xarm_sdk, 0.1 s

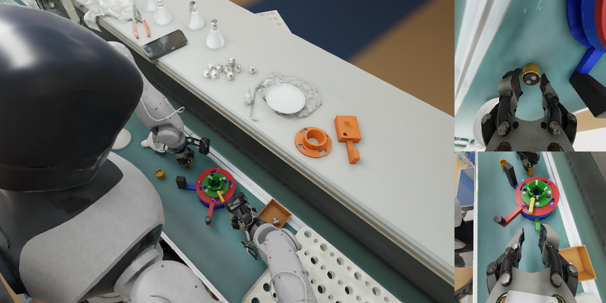R 315 -143 142, 16 80 -58, 98 -19 0, 30. L 366 185 37, 10 -10 -99, -74 -68 0, 35. Camera 64 -334 1065, 38 35 -85, 68 -74 0
right.set_servo_cartesian([315.3, -142.7, 142.1, 179.8, -54.7, 79.2])
right.set_gripper_position(210)
left.set_servo_cartesian([365.7, 185.0, 36.8, -179.8, -8.0, -47.4])
left.set_gripper_position(250)

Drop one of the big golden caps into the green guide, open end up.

right.set_servo_cartesian([315.4, -142.7, 142.2, 179.8, -54.7, 79.4])
right.set_gripper_position(228)
left.set_servo_cartesian([365.5, 185.5, 36.8, -179.8, -7.9, -47.3])
left.set_gripper_position(0)
